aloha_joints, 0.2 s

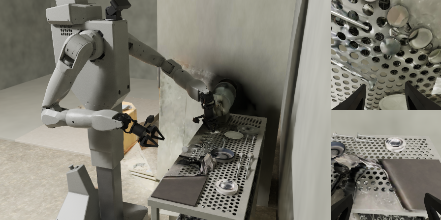R joints 32 -3 -3 125 -5 -27 -1, 438 -253 172, 92 -2 -39, -2 -100 0, 89. L joints 51 38 -73 -82 -42 -8 72, 631 169 89, 17 6 -98, -59 80 -6, 48. Torso joints -88. Base. Head 0 52. Camera 891 -1571 849, -29 90 -34, 95 30 0
[0.881, 0.663, -1.274, -1.429, -0.725, -0.134, 1.259, 0.53, 0.553, -0.059, -0.055, 2.190, -0.082, -0.472, -0.012, 0.99, -0.088, 0.000, 0.000, 0.000, 0.000, 0.908]

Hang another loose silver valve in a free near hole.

[0.876, 0.654, -1.229, -1.379, -0.651, -0.084, 1.280, 0.53, 0.553, -0.059, -0.055, 2.190, -0.082, -0.472, -0.012, 0.99, -0.088, 0.000, 0.000, 0.000, 0.000, 0.908]
